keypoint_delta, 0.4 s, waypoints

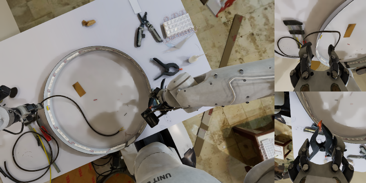R 98 639 -43, -21 96 -18, -64 1 77, 76. L -451 618 -82, -3 100 3, 83 1 56, 52. Camera 759, 0 100 0, 100 0 0

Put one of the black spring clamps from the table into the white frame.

R376502497462500520518498511 L500500500504501502497500497
